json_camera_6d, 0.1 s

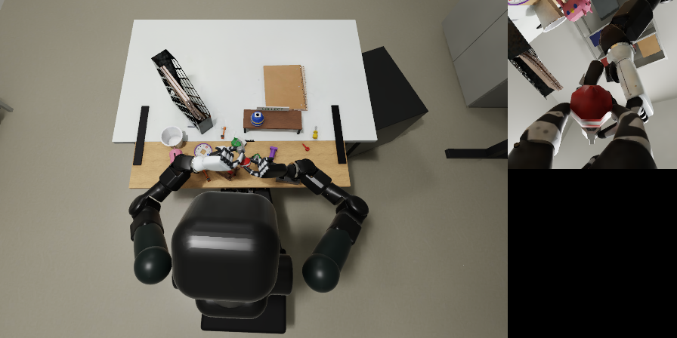R -28 -22 960, -93 -36 4, -27 61 -75, 42, tips 9 41 211, 15 96 203, -3 55 138, -25 64 135, -47 75 135. L -48 -69 929, 85 -46 25, 48 49 -73, 25, tips 8 53 191, 17 131 185, 25 88 133, 47 96 126, 69 107 120. Camera 1120, 1 -32 -95
{"right": {"position": [-0.028, -0.022, 0.960], "rotation": [-0.243, 0.706, 0.665, -0.270, 0.609, -0.745], "gripper": 0.042, "thumb": [0.009, 0.041, 0.211], "index": [0.015, 0.096, 0.203], "middle": [-0.003, 0.055, 0.138], "ring": [-0.025, 0.064, 0.135], "little": [-0.047, 0.075, 0.135]}, "left": {"position": [-0.048, -0.069, 0.929], "rotation": [-0.211, -0.746, -0.632, 0.478, 0.485, -0.732], "gripper": 0.025, "thumb": [0.008, 0.053, 0.191], "index": [0.017, 0.131, 0.185], "middle": [0.025, 0.088, 0.133], "ring": [0.047, 0.096, 0.126], "little": [0.069, 0.107, 0.120]}}

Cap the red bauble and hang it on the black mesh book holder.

{"right": {"position": [-0.028, -0.024, 0.958], "rotation": [-0.243, 0.708, 0.663, -0.269, 0.608, -0.747], "gripper": 0.000, "thumb": [0.009, 0.041, 0.211], "index": [0.014, 0.095, 0.203], "middle": [-0.003, 0.055, 0.138], "ring": [-0.025, 0.064, 0.135], "little": [-0.047, 0.075, 0.135]}, "left": {"position": [-0.048, -0.066, 0.930], "rotation": [-0.206, -0.744, -0.635, 0.472, 0.493, -0.731], "gripper": 0.000, "thumb": [0.007, 0.053, 0.191], "index": [0.017, 0.131, 0.185], "middle": [0.025, 0.088, 0.133], "ring": [0.047, 0.096, 0.126], "little": [0.069, 0.107, 0.120]}}
